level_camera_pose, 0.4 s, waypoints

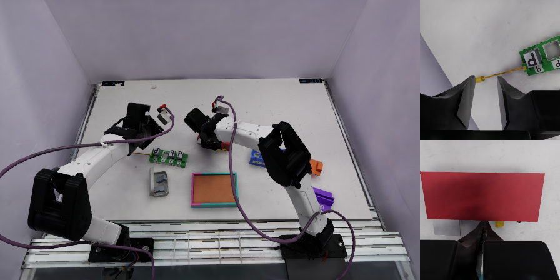R -3 838 550, 12 82 56, 97 3 -26, 0. L -265 753 537, -4 73 68, 66 53 -53, 35. Camera 881, -2 83 56, 100 2 0
R499709387512582556597503474000 L434688384496573568566553447035

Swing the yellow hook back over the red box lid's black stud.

R501714386515582555596500473000
